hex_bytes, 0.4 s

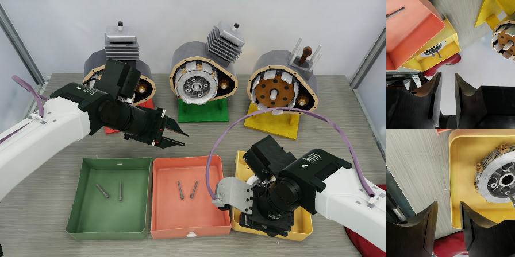R 172 611 197, -18 98 5, 18 -1 98, 30. L -34 523 367, 56 78 28, 30 -50 81, 18. Camera 709, 0 80 60, 100 0 0

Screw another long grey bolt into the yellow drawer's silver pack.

80280480C800800800AD9800800800800800800CE0
